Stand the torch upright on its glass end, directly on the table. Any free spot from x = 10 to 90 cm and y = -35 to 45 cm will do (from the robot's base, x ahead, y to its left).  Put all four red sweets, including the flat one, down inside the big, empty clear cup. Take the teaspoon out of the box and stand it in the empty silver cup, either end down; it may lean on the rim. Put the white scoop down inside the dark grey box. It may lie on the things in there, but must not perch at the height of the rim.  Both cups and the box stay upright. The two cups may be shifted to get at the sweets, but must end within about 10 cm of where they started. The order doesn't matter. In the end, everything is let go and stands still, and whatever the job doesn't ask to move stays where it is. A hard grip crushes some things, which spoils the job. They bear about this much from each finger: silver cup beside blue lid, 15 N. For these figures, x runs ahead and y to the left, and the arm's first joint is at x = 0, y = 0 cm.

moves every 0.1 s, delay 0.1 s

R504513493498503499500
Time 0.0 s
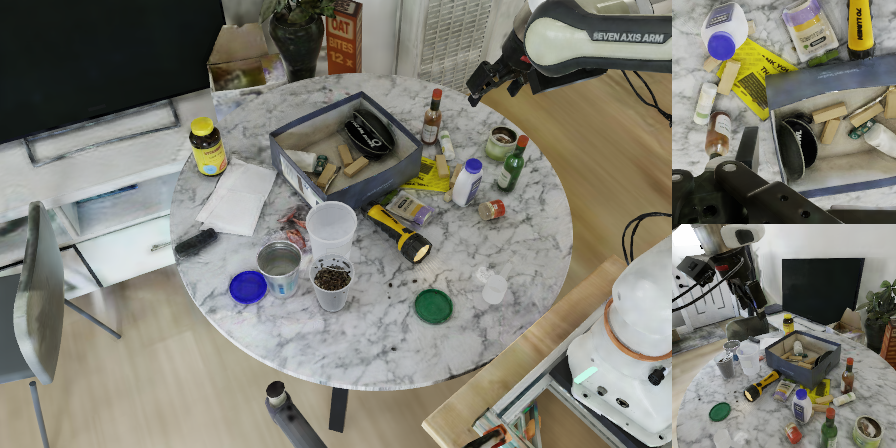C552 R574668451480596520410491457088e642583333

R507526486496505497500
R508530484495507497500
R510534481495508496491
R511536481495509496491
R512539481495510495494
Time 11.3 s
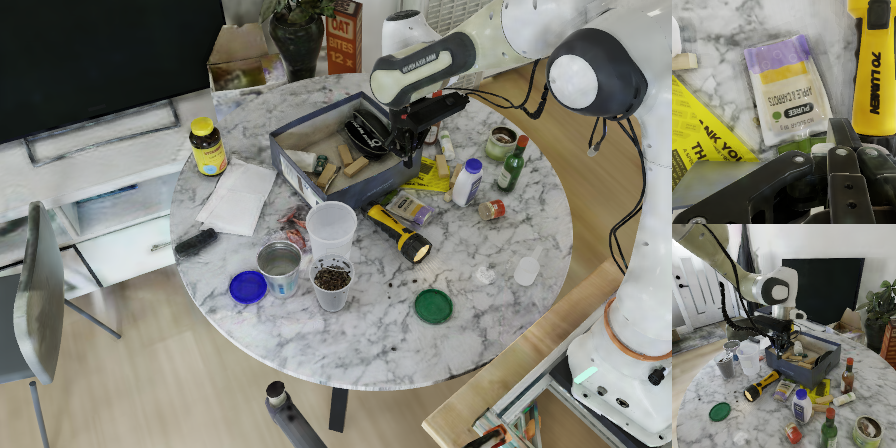C552 R543729468512597481420498440000e593603396

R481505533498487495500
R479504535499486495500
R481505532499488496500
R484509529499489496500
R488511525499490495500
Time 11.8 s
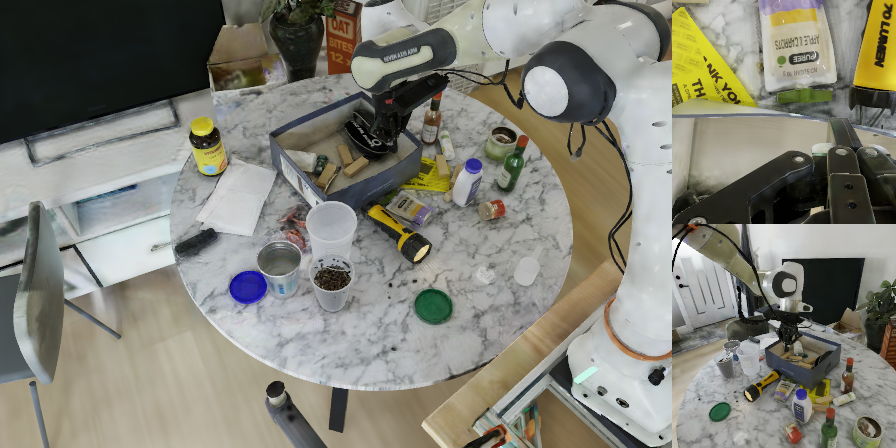C552 R535727479514597483428498430000e589610402

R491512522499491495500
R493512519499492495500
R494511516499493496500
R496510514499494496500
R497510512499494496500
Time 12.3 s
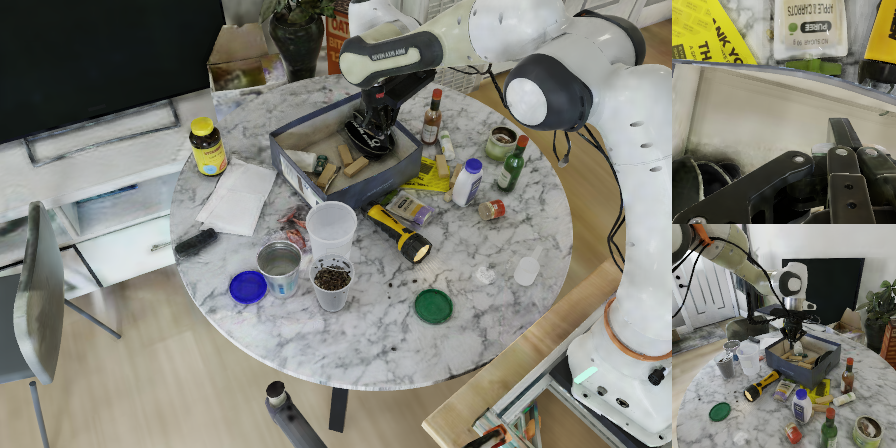C552 R530728485516597484434498425000e585618406

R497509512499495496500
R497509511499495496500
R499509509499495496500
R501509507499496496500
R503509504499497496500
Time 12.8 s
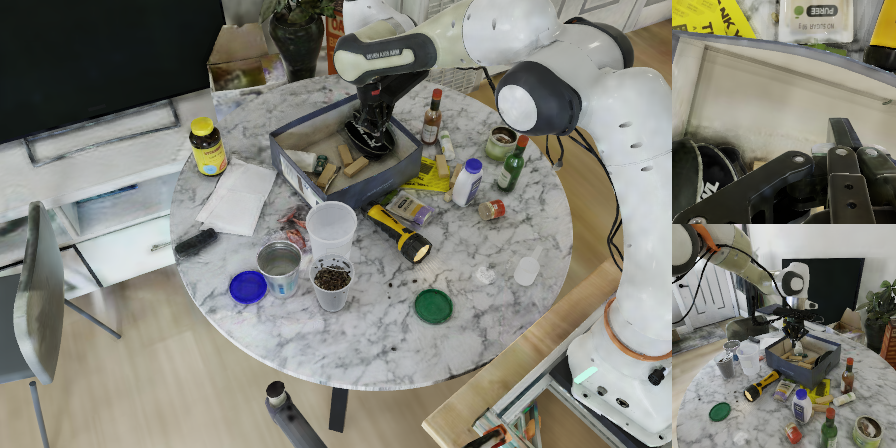C552 R528729488516597484436498423000e584622408

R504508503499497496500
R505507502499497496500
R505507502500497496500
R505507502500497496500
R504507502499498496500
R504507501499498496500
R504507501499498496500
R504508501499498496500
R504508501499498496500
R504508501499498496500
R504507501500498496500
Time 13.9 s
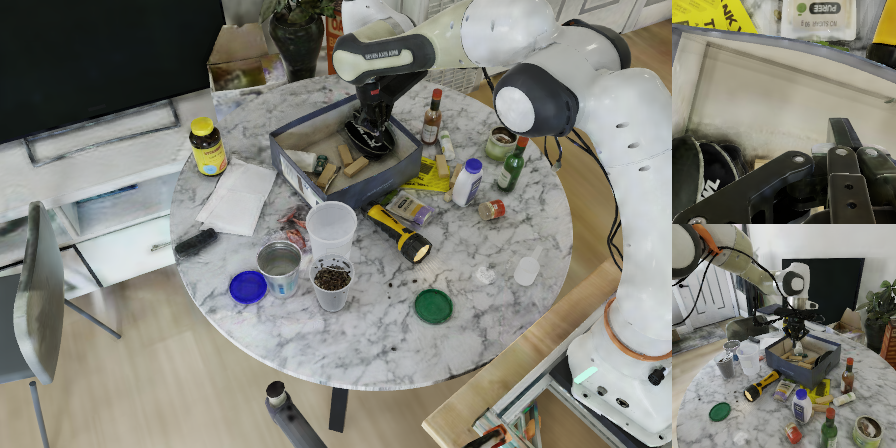C552 R528729488516597484437498423000e584623408

R516508492499502496514
R527509483500506496514
R529508480500507497510
R536505474500510498512
R540502468501512498511
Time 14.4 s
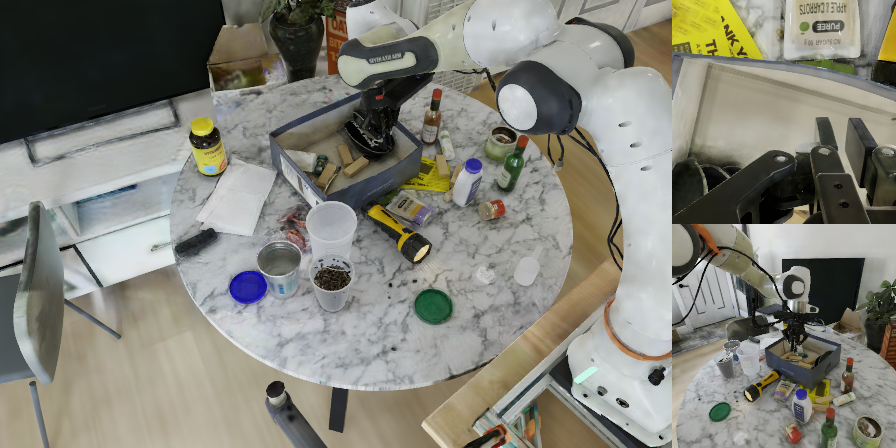C552 R533732486518597482434498425014e585621408

R544501463501514499510
R536499468501511499500
R537499466501512499511
R538500464501513499511
R542502461501515500508
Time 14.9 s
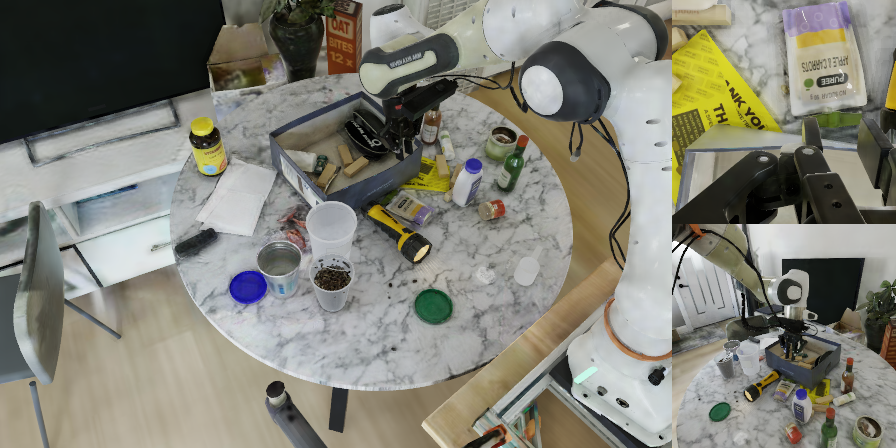C552 R544733478517596480425499433032e590611404

R535502467501512500500
R537501467501512500510
R538501465501513500510
R542502462501515500508
R534501469502512500500
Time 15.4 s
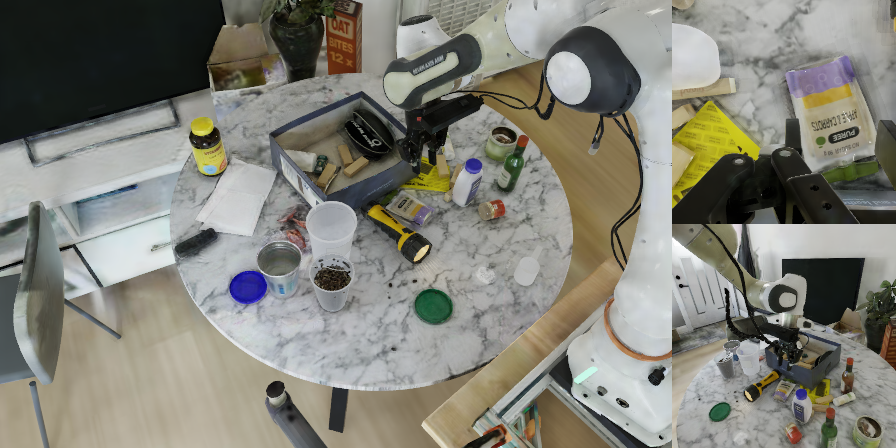C552 R556735469514596477417499444047e596603399

R535501468502513500510
R536501466502514500510
R540502463501515500507
R533501469501512500500
R534501469501512500509
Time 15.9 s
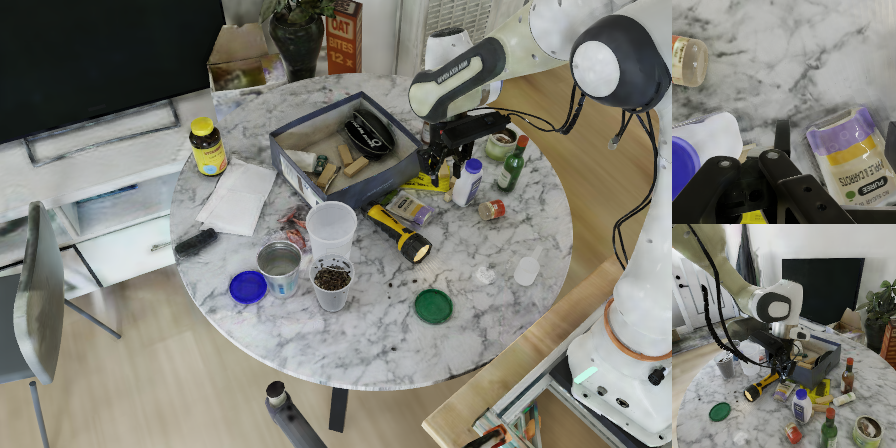C552 R568736460511596475410500456057e601597393

R535501467502513500509
R539502464502515500506
R532501470501512500500
R533501469501513500500
R534501468502514501500
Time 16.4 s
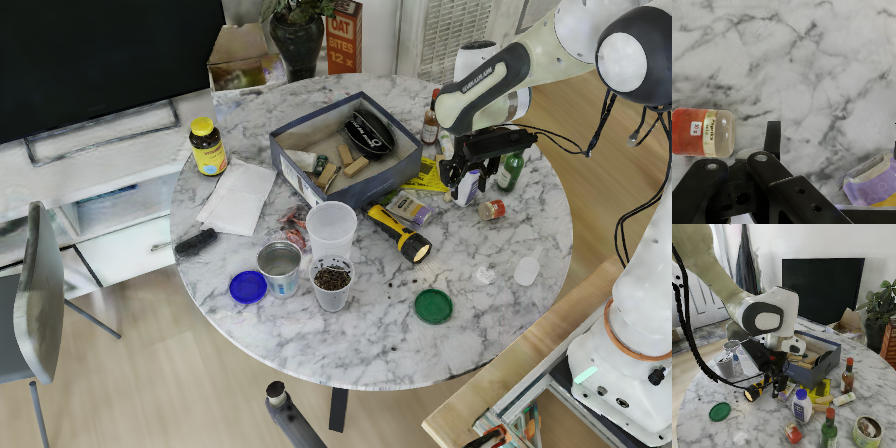C552 R579738451509596474405500468066e606592389

R538503464502515500500
R531501470502512500500
R531501469501512500500
R532502468501513501500
R536504465502515501500
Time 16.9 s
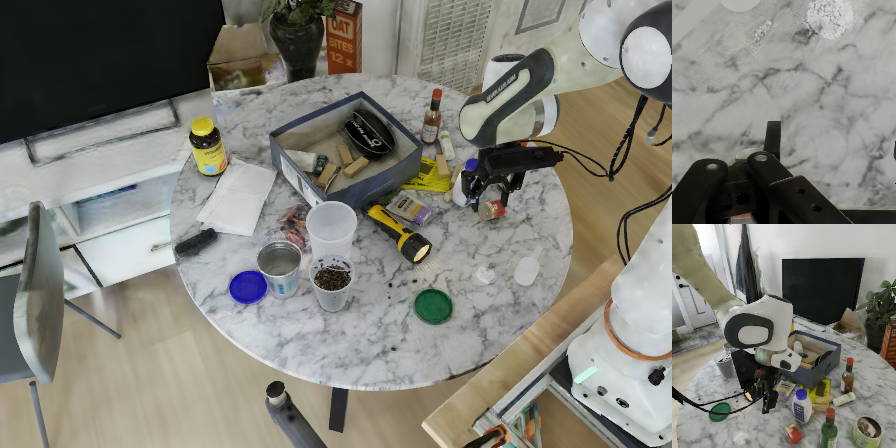C552 R590740442505596473402500481066e611588384

R530503471502512500500
R531504470502513500500
R530504469501513500500
R531505469501514500500
R528505472501513500500
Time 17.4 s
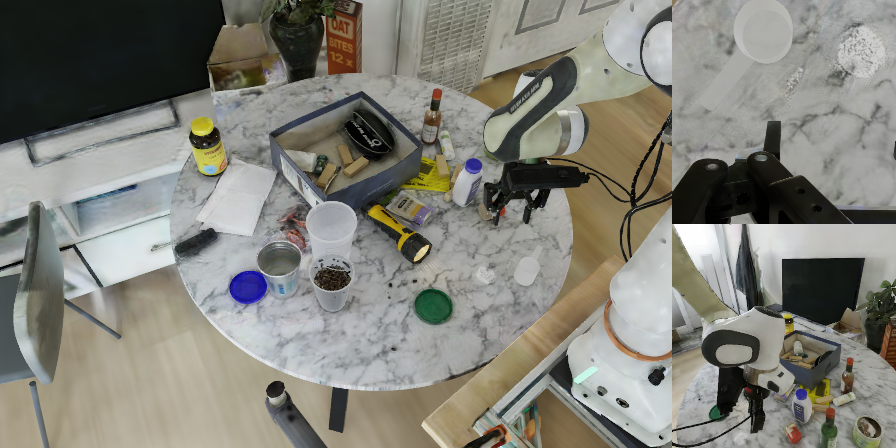C552 R602743433502596473400500494066e615586381

R523505475502511501500
R518506478502510501500
R515506481502508501500
R513505483501507500500
R512504486501506500500
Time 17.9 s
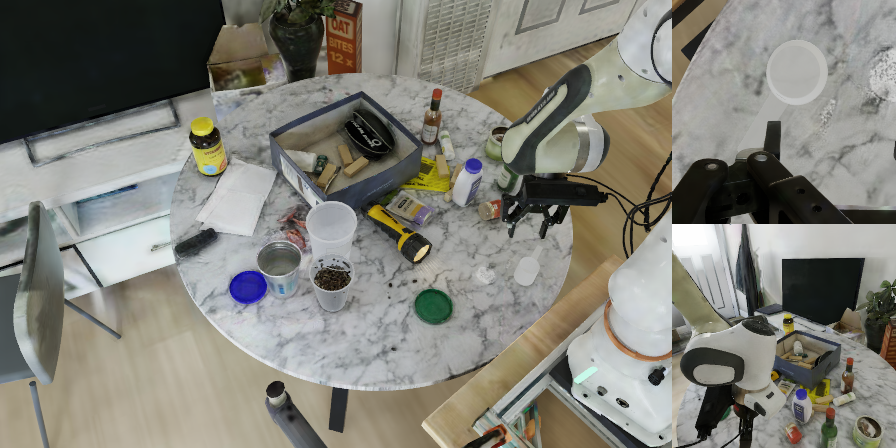C552 R609746427499596473400500505066e618585380

R510503488501505500500
R510503489501505501500
R510504489501505501500
R510504489501505501500
R509503490501503500500
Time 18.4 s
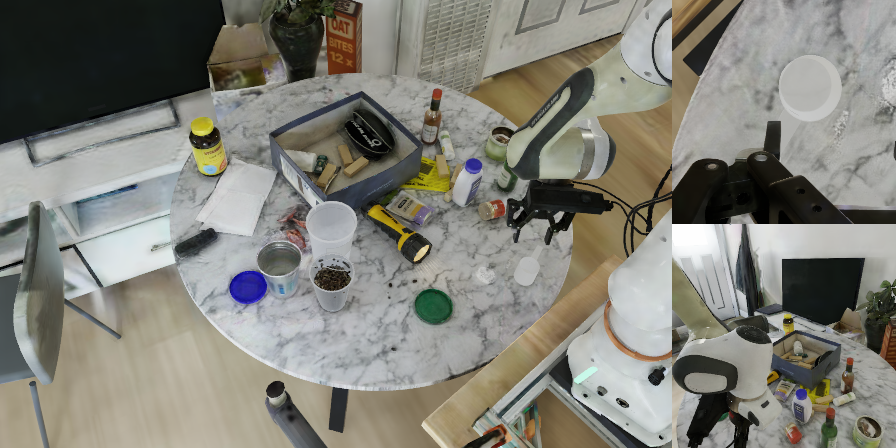C552 R611747424498596473401500510066e618585380

R508502492
R506502494
R506501495
R505501495
R505501495
R505501495
R505501495
R505501495
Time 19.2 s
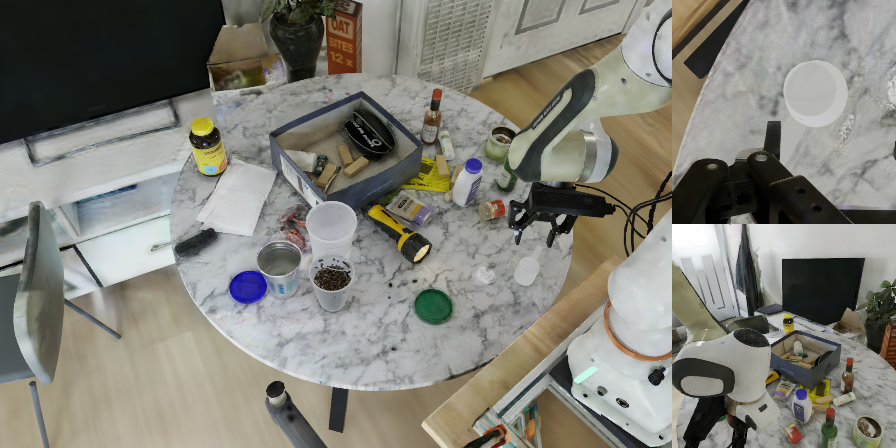C552 R612748423497596474401500512066e619585380

R504501495
R502500496
R500499498
R499498499
R498498499
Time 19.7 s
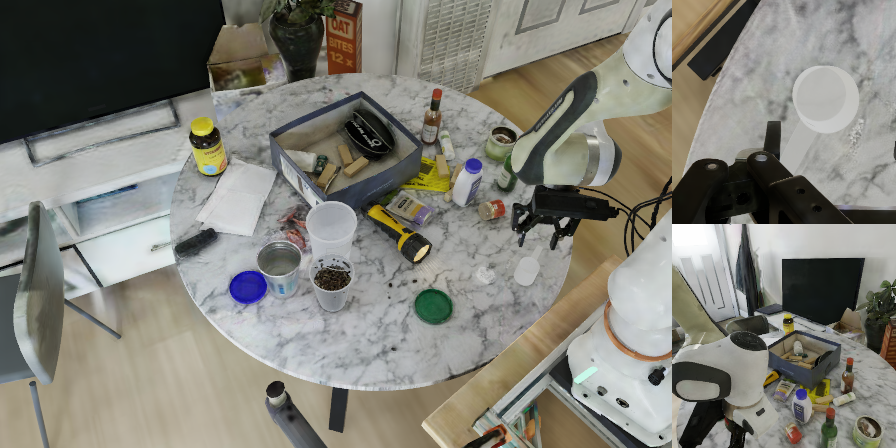C552 R614748422497597474401501513066e619585380

R498498499
R498498499
R498498500
R498498500
R498498500
R498498500
R498498499
R498509497
R498520494
R498531491
R499537491
R499538491
R500534494
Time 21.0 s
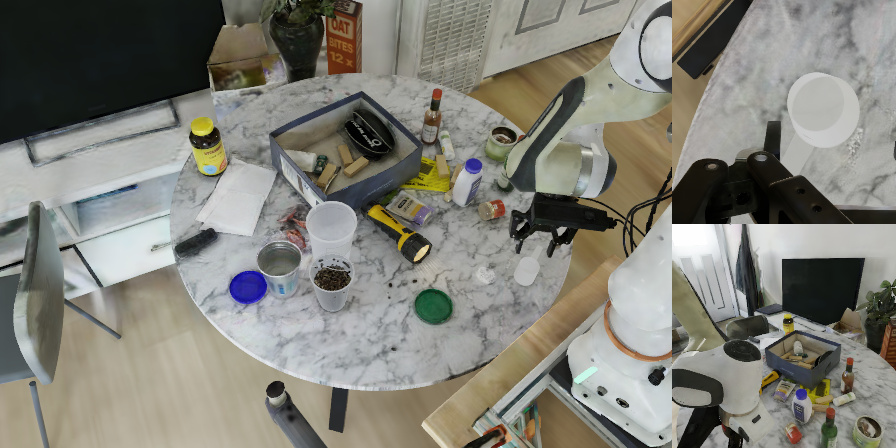C552 R613754420496597476401499513066e616587384

R500530497
R500525500
R499522502
R498520503
R497519503
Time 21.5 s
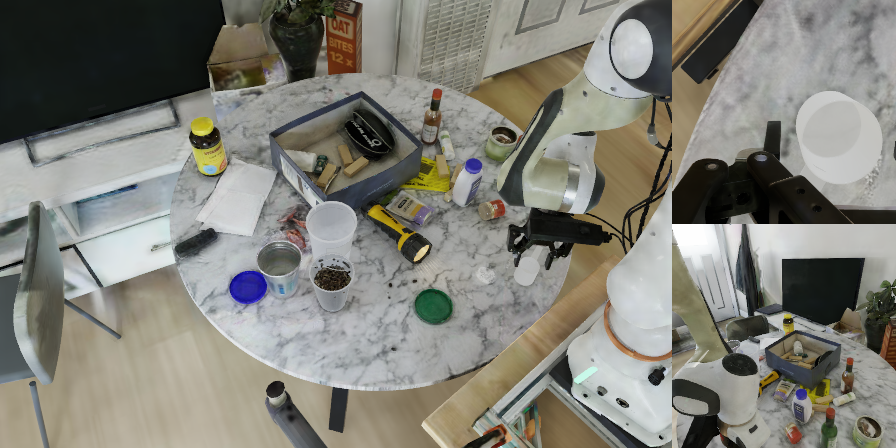C552 R614761417497597475401500512066e612592392

R496519502
R496518502
R496516502
R496513503
R496511503
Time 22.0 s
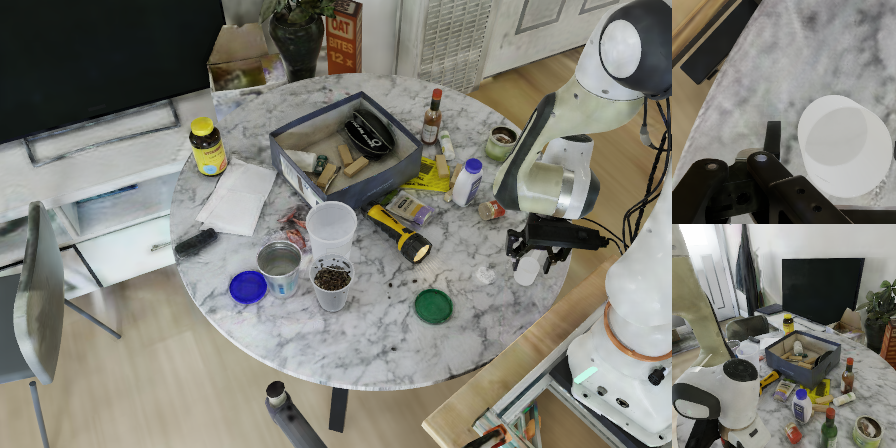C552 R614765416498597475401501512066e611595396

R496509503
R496508503
R496508503
R496508503
R496508503
R496508503
R496508503
R497507503
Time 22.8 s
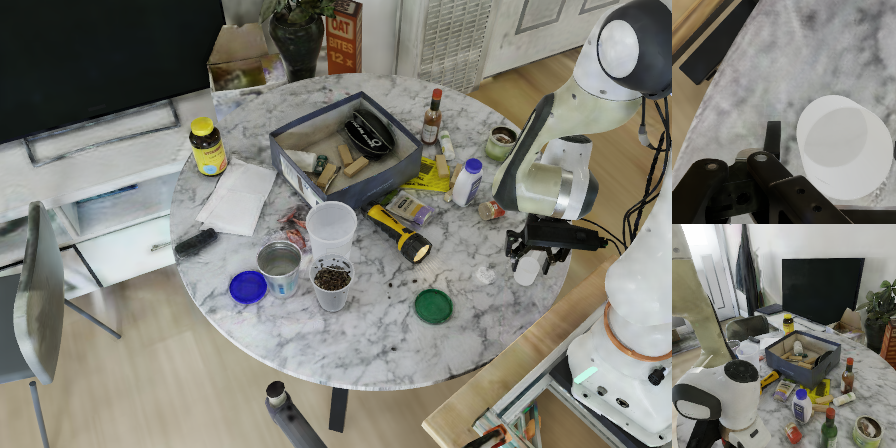C552 R613766417497597475401501512066e611595397

R499506502
R499504501
hold
hold
hold
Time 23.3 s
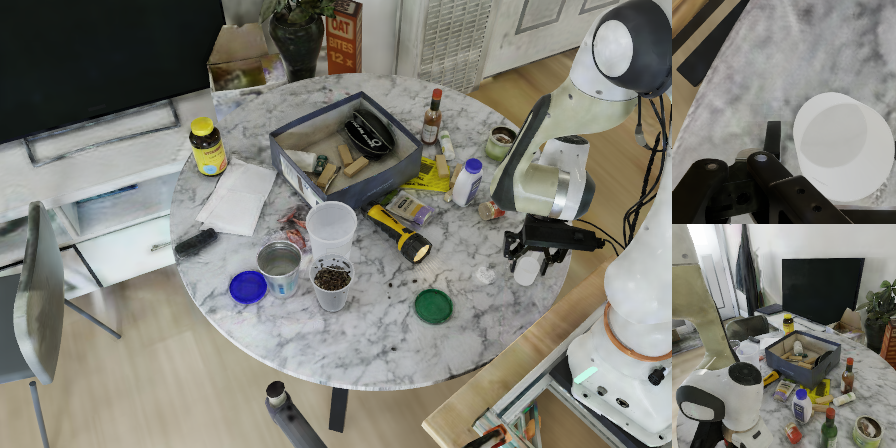C552 R613767417497597474401500512066e611597399

hold
hold
R500499500500500500460
R500499500500500500460
R500499500500500500460
R500499500500500500460
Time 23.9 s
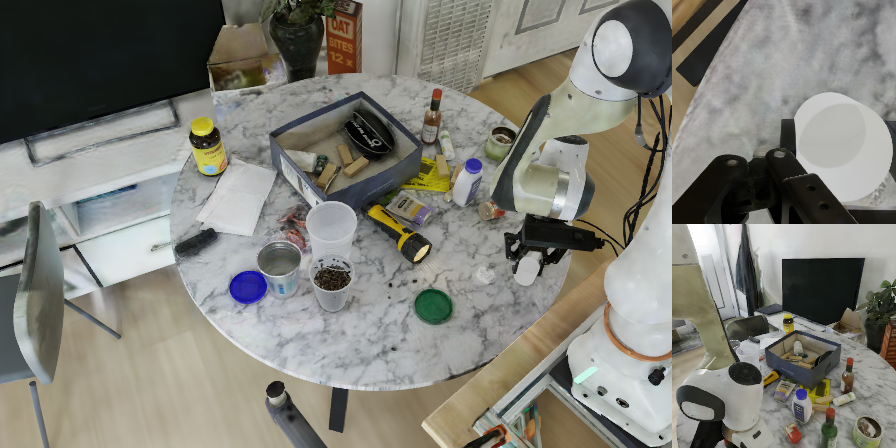C552 R613767417497597474401500512049e610597399

R500499500500500500460
R500499500500500500460
R500499500500500500460
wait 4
R500490500
R500480500
R492464507500496500490
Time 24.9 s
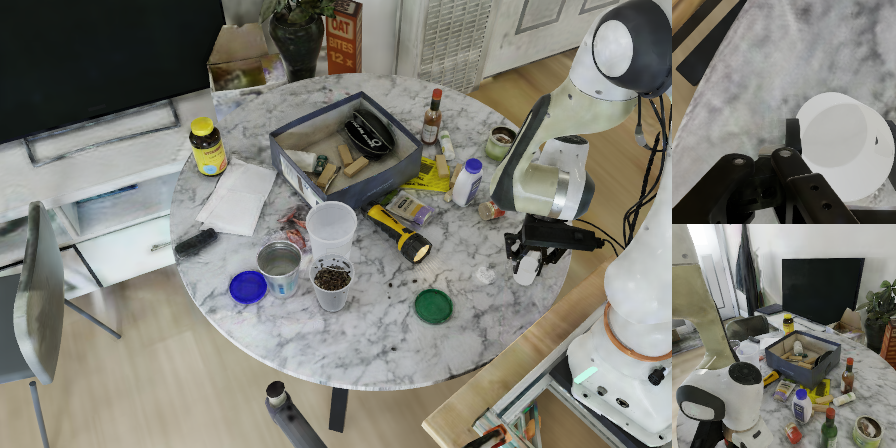C552 R613767418497597474401500512047e611596398

R483450511500492500490
R472449515500490500490
R465453516499489501490
R464461517499489500490
R477475511498493499490
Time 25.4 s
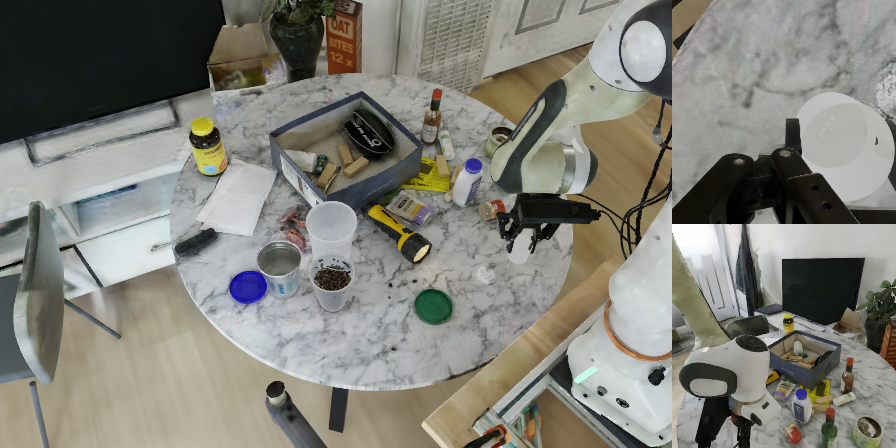C552 R606754425499597476400499499047e612589387

R478480514498493498490
R477483517498492498490
R472482523498491498490
R478486517498493498490
R476486518498493497490
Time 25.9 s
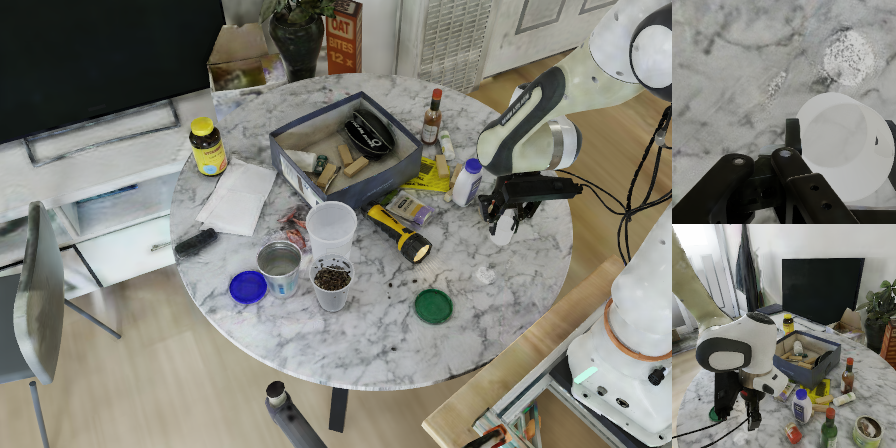C552 R596746433501597476401498487047e612587383

R474487519498492497490
R469487523498490497490
R476492518498493497490
R475494519498492496490
R474495521498491496490
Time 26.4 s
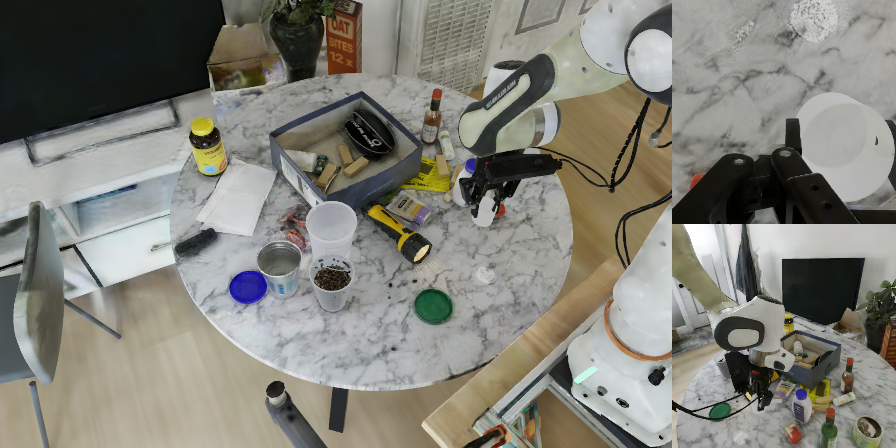C552 R586740441503597477403497476047e610588383

R469493526498489496490
R476496520498492496490
R475496521498491496490
R474496523498490496490
R469495527498488497490
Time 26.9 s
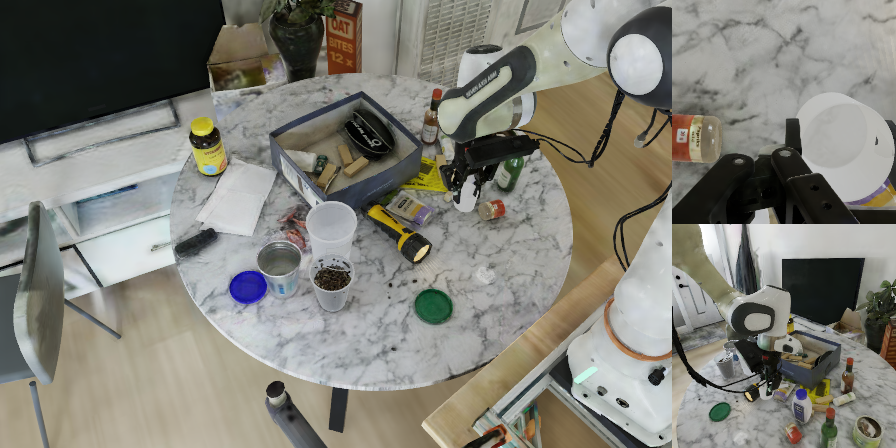C552 R576737449506597477406498466047e606590386

R476497521498490497490
R475498523498489497490
R474498524498488496490
R469496529498487496490
R476498522498490497490
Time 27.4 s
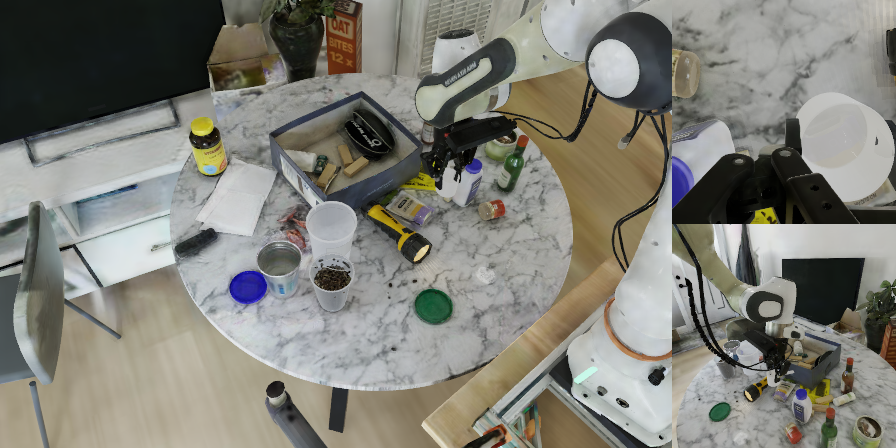C552 R565733458509597479411498455047e602594390

R474499523498490497490
R473499525498489496490
R468497530499487496490
R475499523499490496490
R473500524499490496490
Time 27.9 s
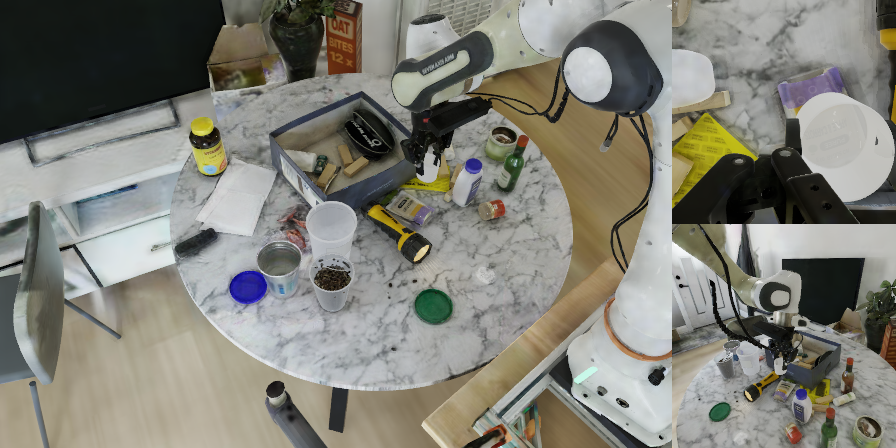C552 R554731467511597480417498444047e597599394

R472501526498489496490
R468500531499487496490
R475501524499490497490
R473503525499489496490
R473504526499489496490
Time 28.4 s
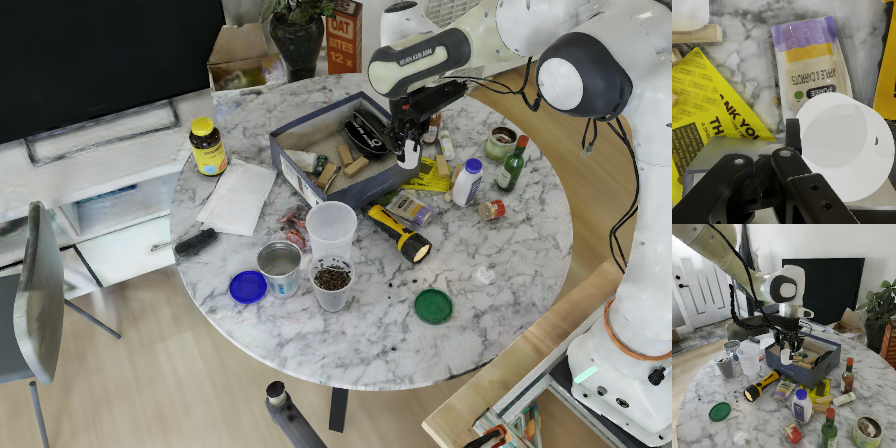C552 R544729475514597481424498434047e592606400

R471503528499489496490
R474504525499490496490
R477507522499491496490
R481509519500492496490
R484509516500493496490
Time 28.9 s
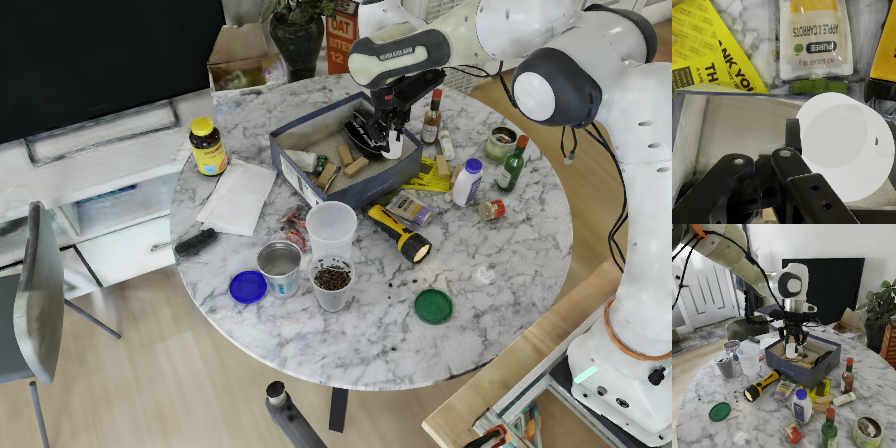C552 R535729483516597483432498427047e587615405

R487509513500494496490
R489507511500495496490
R491506510500495497490
R491506509500495497490
R492505508500495496490
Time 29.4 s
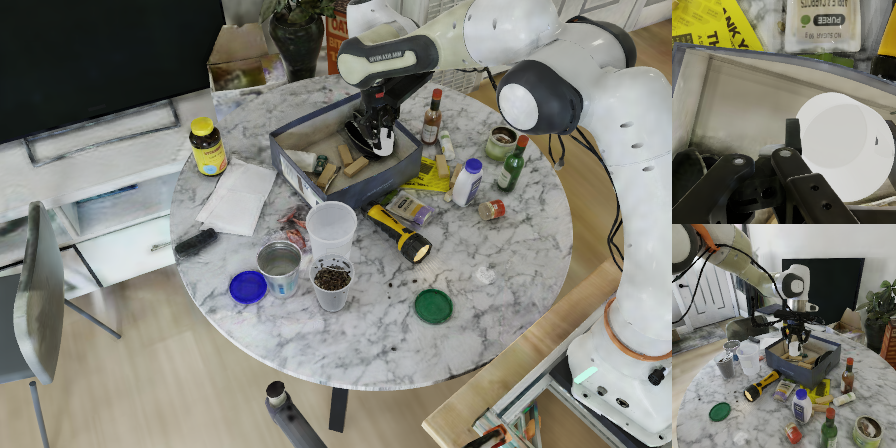C552 R530731488517597484436498423047e584621408

R492505507500496496490
R494505505500497496490
R496505503500497497490
R498504501500498497490
R500503500500498496490
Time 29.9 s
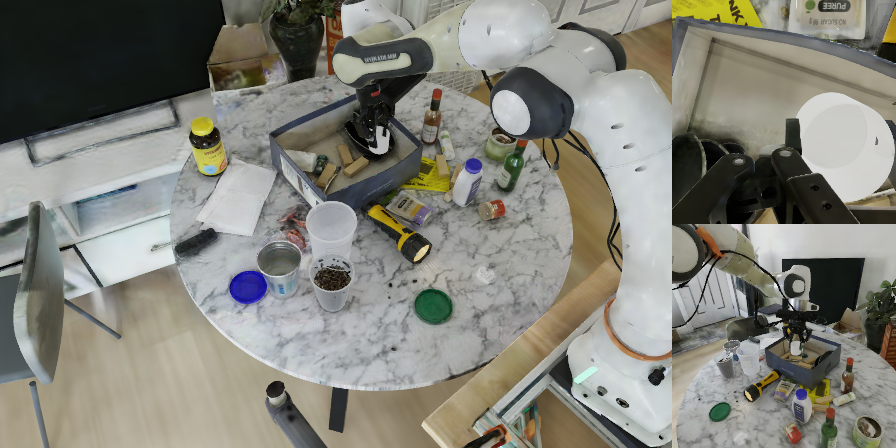C552 R528731490517597484438498421047e583625409

R500502500500498496490
R500502499500498496490
R500503499500498497490
R500503499500498497490
R500503499500499497490
R500503499500499497490
R500503499500499497490
R500503499500499497490
R500503499500499497490
R500518499500499497490
R500533499500499497490
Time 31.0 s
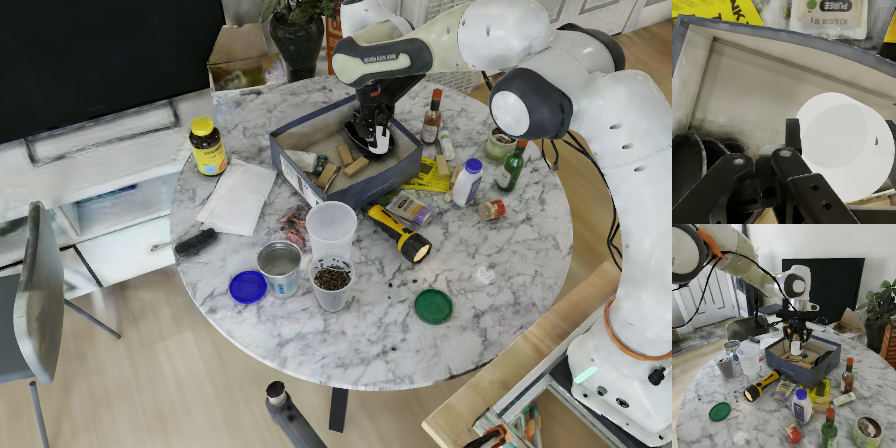C552 R528732490518597484439498421047e583626409

R499533499
R498540502
R497543504
R497546505
R496549505
